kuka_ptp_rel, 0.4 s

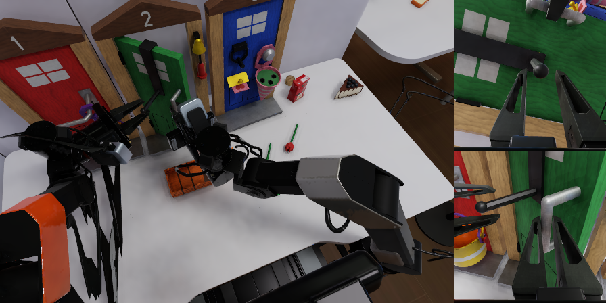R joints 51 126 -85 -39 -37 4, 437 59 237, 97 25 -1, 25 -97 -1, 9. L joints -7 123 -71 -61 -64 67, 463 128 234, 34 -94 5, -22 -14 -96, 28. Camera 66 70 677, 46 -16 -88, -34 -94 0

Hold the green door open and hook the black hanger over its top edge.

R: PTP_REL {A1 -3.99, A2 -1.01, A3 2.35, A4 -1.93, A5 4.12, A6 -1.07}
R: GRIP(3.0)
L: PTP_REL {A1 1.52, A2 -0.54, A3 1.46, A4 -1.45, A5 -1.57, A6 -0.61}
L: GRIP(27.5)
